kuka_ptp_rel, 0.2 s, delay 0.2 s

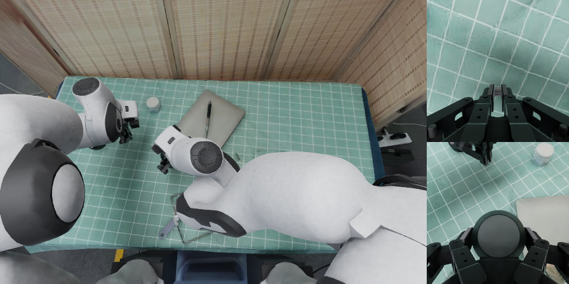R joints 12 13 29 -146 -13 186 -46, 405 147 145, 30 39 -87, 79 -61 -1, 68. L joints 4 21 6 -133 -4 154 43, 510 340 53, 0 0 -100, -97 -25 0, 10. Camera 164 6 885, 36 0 -93, 2 -100 1

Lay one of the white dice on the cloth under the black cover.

R: GRIP(27.8)
L: PTP_REL {A1 -0.90, A2 0.57, A3 -0.32, A4 0.13, A5 0.05, A6 0.45, A7 -1.23}
L: GRIP(0.5)
